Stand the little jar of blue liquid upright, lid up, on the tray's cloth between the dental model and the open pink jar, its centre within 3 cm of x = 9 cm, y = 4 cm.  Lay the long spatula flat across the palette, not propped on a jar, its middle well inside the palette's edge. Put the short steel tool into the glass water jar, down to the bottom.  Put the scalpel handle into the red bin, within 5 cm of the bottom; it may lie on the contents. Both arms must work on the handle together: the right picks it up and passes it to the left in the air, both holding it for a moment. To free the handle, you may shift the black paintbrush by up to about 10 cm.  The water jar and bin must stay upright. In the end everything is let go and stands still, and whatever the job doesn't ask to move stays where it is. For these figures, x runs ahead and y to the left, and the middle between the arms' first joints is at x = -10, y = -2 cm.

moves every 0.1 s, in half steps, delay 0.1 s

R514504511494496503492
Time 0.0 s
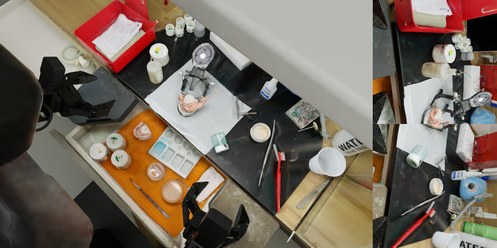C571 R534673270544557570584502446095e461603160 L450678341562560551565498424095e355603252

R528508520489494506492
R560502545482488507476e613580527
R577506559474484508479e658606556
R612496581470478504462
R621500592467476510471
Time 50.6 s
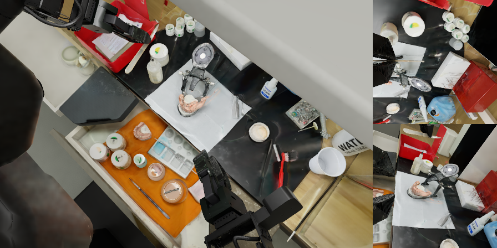C571 R518651286480552583562572470030e546563166 L478647361563576513573447457002e368620323

L405500615498476521499e456436546
L405500615497476520499e457430545
L411528606498478518499
L420554601498480516499
L447590569497486511499
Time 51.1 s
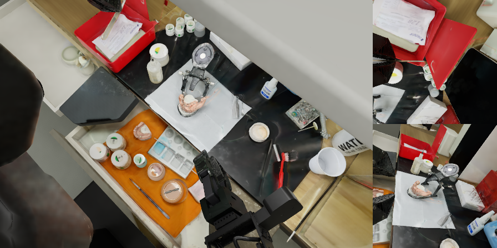C571 R518651286480552583562572470030e546563166 L456650388547585522587459473002e361609331

L468612551499492507499
L487610521e510514496
L490592518e509510497
L494566511
L497550506
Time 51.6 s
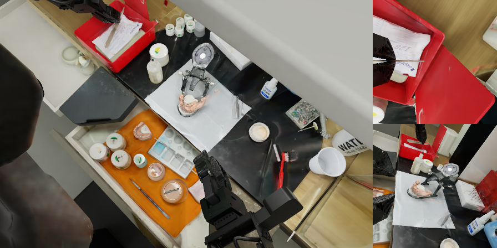C571 R518651286480552583562572470030e546563166 L449674398542587524590463477002e363611331

L501536504
L499532504
L499518504500498500520
L499504504500498500520
L500498506501500499517
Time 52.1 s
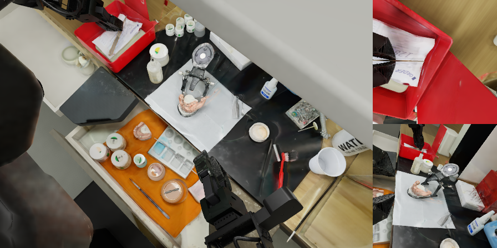C571 R518651286480552583562572470030e546563166 L449682398542588523590463477009e365613330

L500498506501500499507
L496500507
L496498507
L499498504
hold
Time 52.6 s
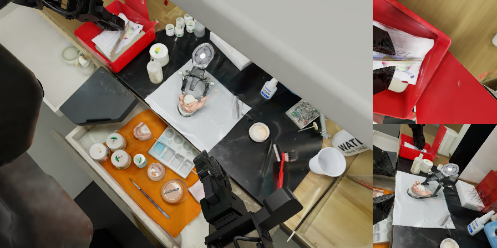C571 R518651286480552583562572470030e546563166 L449682398543587523590462477020e364612330

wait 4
L494484497
L487468493
L475442491
L466424485
L462418487
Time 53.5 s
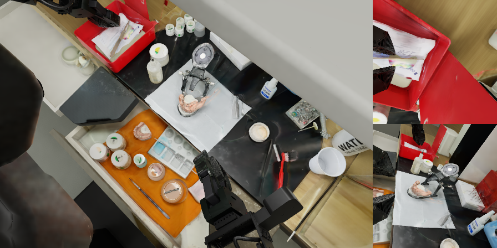C571 R518651286480552583562572470030e546563166 L447674396543587523590462478020e361610329

L463422485
L470444490
L479462496
L489482497
L496492501
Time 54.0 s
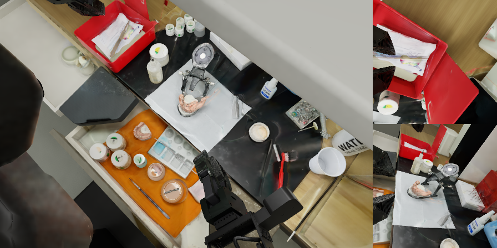C571 R518651286480552583562572470030e546563166 L440659393543587523590462477020e354605327

hold
hold
hold
hold
hold
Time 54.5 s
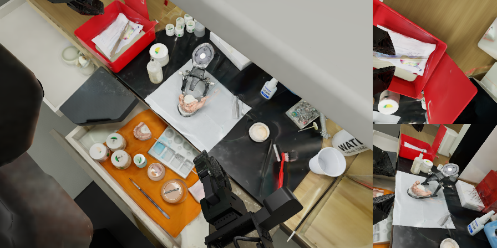C571 R518651286480552583562572470030e546563166 L440659393543587523590462477020e354605327

hold
hold
hold
hold
hold
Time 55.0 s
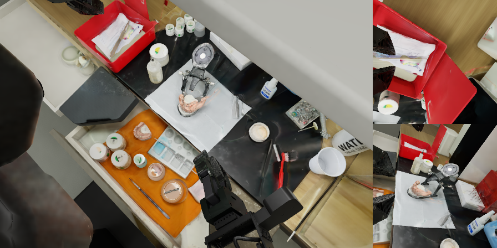C571 R518651286480552583562572470030e546563166 L440659393543587524590462477020e354605327

hold
hold
hold
hold
hold
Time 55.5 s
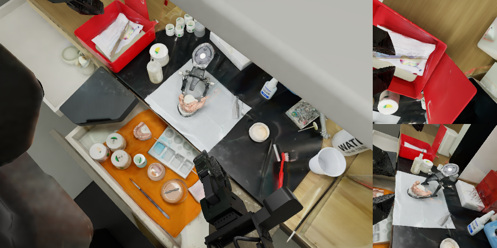C571 R518651286480552583562572470030e546563166 L440659393543587524590462477020e354605327

done
